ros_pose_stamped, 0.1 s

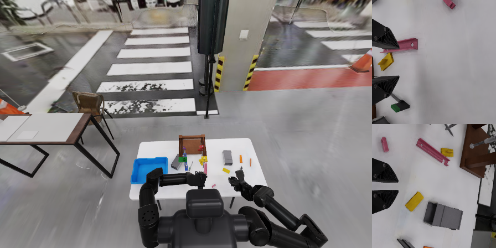R 364 -286 160, 65 17 -74, 25 -97 0, 12. L 436 -55 91, 50 -7 -87, 14 99 0, 43. Camera -84 47 1376, 65 1 -76, -2 -100 -3
right_pose: {position: {x: 0.3636, y: -0.2855, z: 0.1597}, orientation: {x: -0.926, y: -0.120, z: -0.355, w: 0.046}}
right_gripper: {position: 0.0120}
left_pose: {position: {x: 0.4365, y: -0.0550, z: 0.0907}, orientation: {x: 0.067, y: 0.964, z: -0.019, w: 0.259}}
left_gripper: {position: 0.0432}

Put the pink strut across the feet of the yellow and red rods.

right_pose: {position: {x: 0.3636, y: -0.2854, z: 0.1599}, orientation: {x: -0.926, y: -0.120, z: -0.355, w: 0.046}}
left_pose: {position: {x: 0.4447, y: -0.0727, z: 0.0775}, orientation: {x: 0.067, y: 0.964, z: -0.017, w: 0.257}}
left_gripper: {position: 0.0443}
